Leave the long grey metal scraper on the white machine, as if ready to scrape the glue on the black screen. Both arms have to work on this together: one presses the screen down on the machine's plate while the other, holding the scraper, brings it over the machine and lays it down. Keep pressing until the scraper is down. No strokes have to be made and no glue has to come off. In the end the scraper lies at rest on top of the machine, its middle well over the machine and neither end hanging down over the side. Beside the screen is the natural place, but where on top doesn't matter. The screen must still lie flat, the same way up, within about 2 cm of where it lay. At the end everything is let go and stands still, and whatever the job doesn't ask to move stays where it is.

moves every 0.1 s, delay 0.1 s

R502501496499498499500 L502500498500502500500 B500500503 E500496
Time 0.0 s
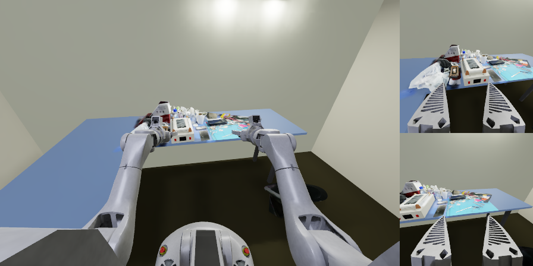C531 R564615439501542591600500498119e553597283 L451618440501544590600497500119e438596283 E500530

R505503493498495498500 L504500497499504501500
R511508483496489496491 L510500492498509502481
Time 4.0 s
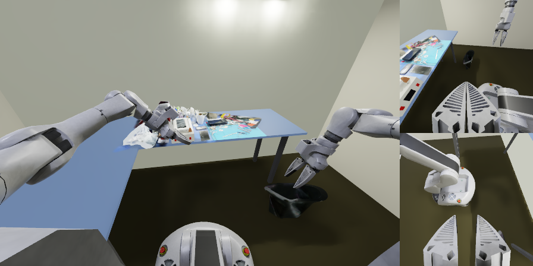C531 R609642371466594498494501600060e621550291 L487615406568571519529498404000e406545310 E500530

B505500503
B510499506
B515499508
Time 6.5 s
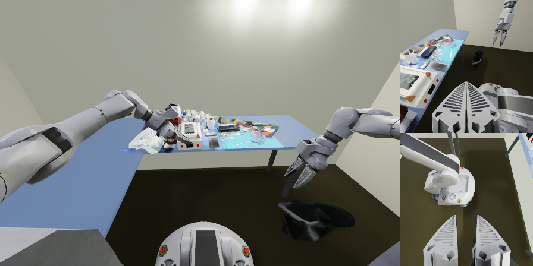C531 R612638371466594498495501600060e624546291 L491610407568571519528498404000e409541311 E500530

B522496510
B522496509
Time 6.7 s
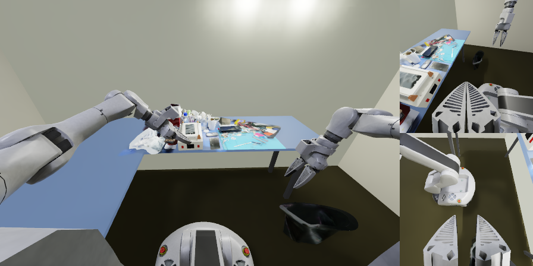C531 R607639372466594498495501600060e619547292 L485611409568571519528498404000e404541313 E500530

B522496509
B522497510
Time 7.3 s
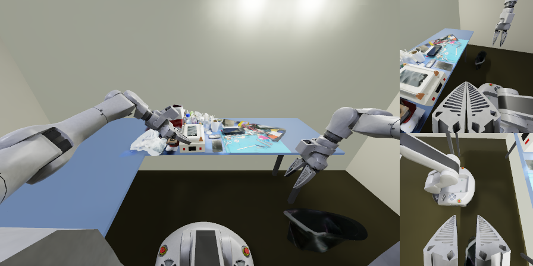C530 R608637371466594498495501600060e621545291 L487609408568571519528498404000e406540312 E500530

B523497509
B523497510
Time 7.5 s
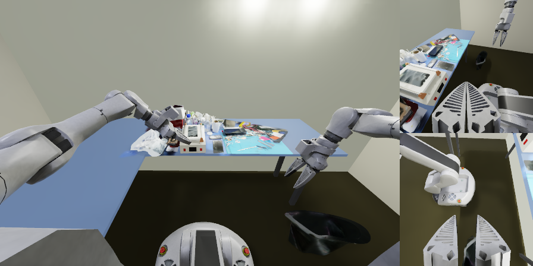C530 R609637370466594498495501600060e621545290 L488609407568571519528498404000e406539312 E500530

B522497510
B522498510
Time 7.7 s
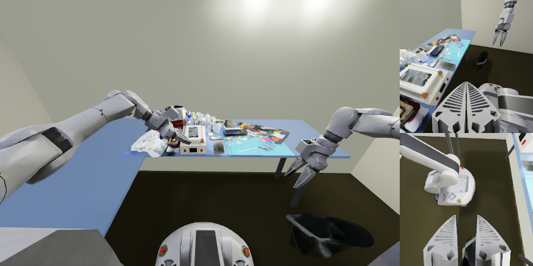C530 R609636373466594497494501600060e622544294 L488608409568571519529498404000e407539312 E500530

B522498510
B522498510
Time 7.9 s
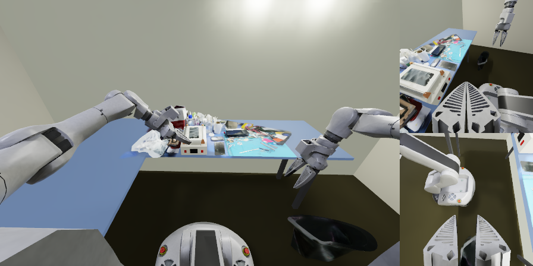C530 R610637373466594497494501600060e622545293 L488609408568571519529498404000e407539312 E500530

B523498509
B523499509
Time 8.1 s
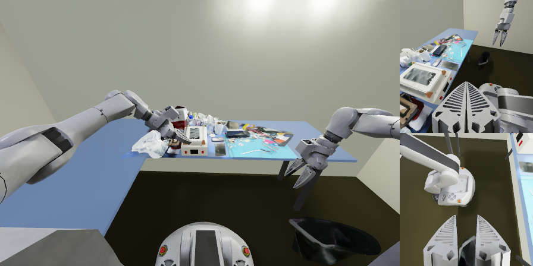C530 R610637372466594497494501600060e623545292 L489610408568571519529498404000e408540311 E500530

B523499510
B523499510
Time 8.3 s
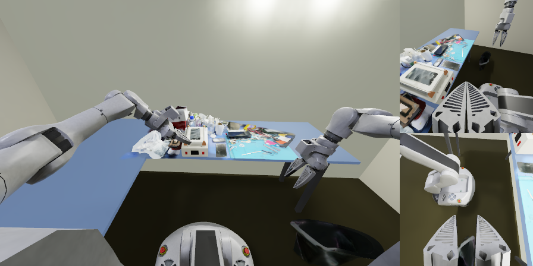C531 R613637372466594497494501600060e626545293 L491609407568571520530498404000e411540310 E500530

B522499510
B522499510
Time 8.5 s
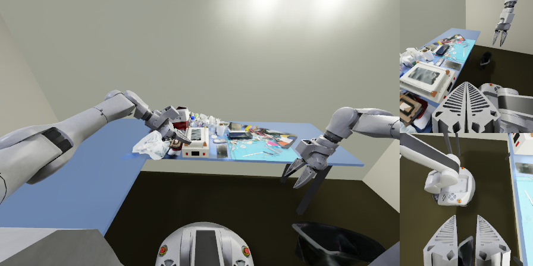C530 R607634372466594497494501600060e619542293 L485606408568571519529498404000e404537312 E500530

B522499509
B522499509
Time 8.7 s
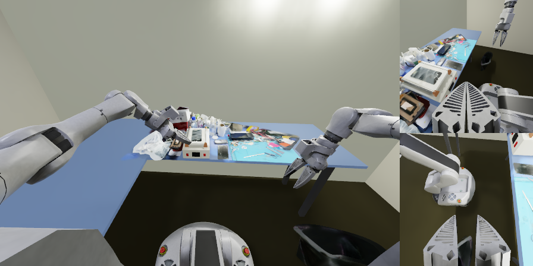C530 R608636374466594497494501600060e621544294 L487609408568571520530498404000e406539311 E500530

B523499509
B523498510
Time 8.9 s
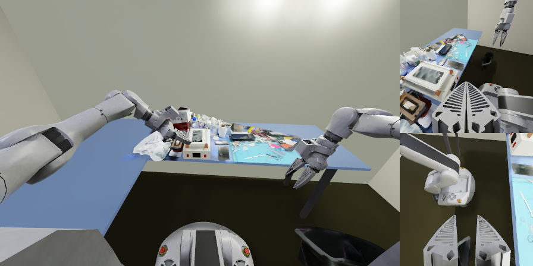C531 R612640367466594498495501600060e624548287 L491612404568571519528498404000e409542308 E500530

B523498510
B523498510
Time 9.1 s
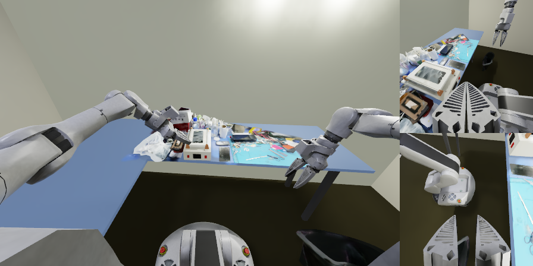C531 R611635375466594497494501600060e624543295 L490607411568571519529498404000e409538314 E500530

B523499510
B523499509
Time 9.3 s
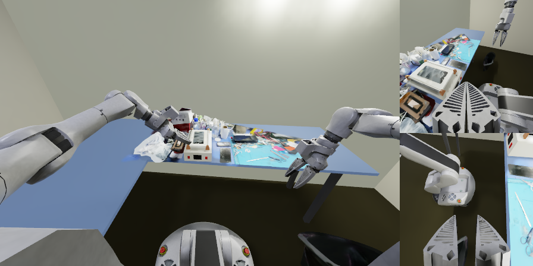C531 R610638374466594497494501600060e623546294 L488610409568571520530498404000e408540312 E500530

B522499510
B522499510
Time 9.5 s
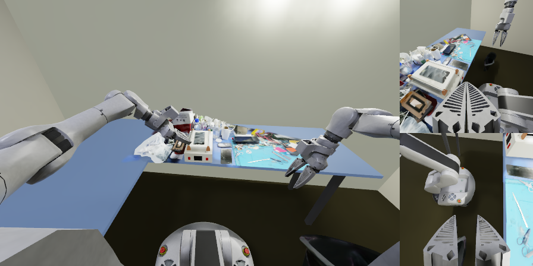C530 R610633377466594497494501600060e623540297 L489605412568571519529498404000e408535316 E500530

B522499510
B522499510
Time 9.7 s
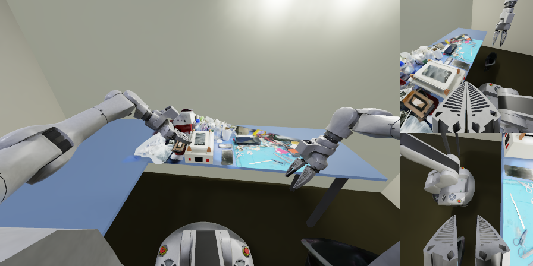C530 R609637374466594497494501600060e622545294 L487609409568571520529498404000e407539313 E500530

B523499509
B523498509
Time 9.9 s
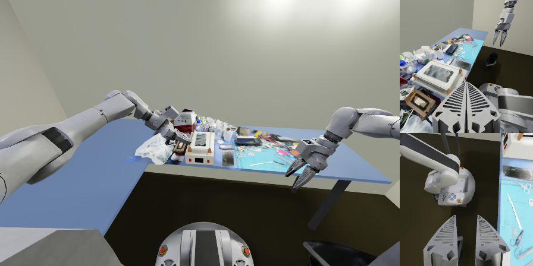C530 R613635374466594497494501600060e626543295 L491607409568571520529498404000e411537312 E500530

B523498510
B523498510
